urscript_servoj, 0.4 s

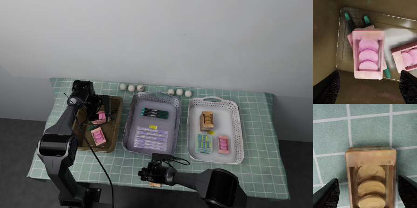R joints 72 107 -59 -10 45 82, 124 2 20, 9 0 -100, -2 -100 0, 70. L joints 3 109 -85 -1 69 80, 380 309 125, 8 1 -100, -98 -18 -8, 71. Camera -30 0 980, 49 2 -87, 8 -100 2
servoj([1.2520, 1.8667, -1.0260, -0.1677, 0.7781, 1.4337]) # right
rq_move(75) # right
servoj([0.0607, 1.9042, -1.4848, -0.0098, 1.2093, 1.4020]) # left
rq_move(73) # left

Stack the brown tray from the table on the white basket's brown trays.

servoj([1.2513, 1.8667, -1.0230, -0.1677, 0.7781, 1.4337]) # right
rq_move(80) # right
rq_move(71) # left
